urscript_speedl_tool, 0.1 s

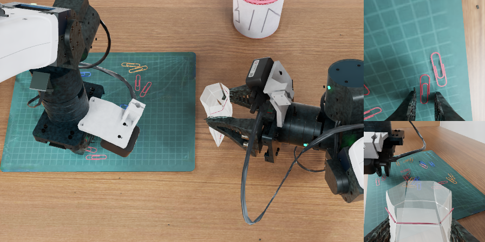R 36 646 389, -92 19 35, 36 2 93, 48. L -173 699 367, -1 100 -6, -27 -6 -96, 18. Camera 715, -3 87 50, 100 3 0

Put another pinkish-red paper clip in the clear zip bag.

speedl(in_tool([0.000, 0.000, 0.000, 0.00, 0.00, 0.00]), a=5) # right
rq_move(138) # right
speedl(in_tool([0.001, 0.003, -0.007, 0.00, 0.00, 0.00]), a=5) # left
rq_move(224) # left
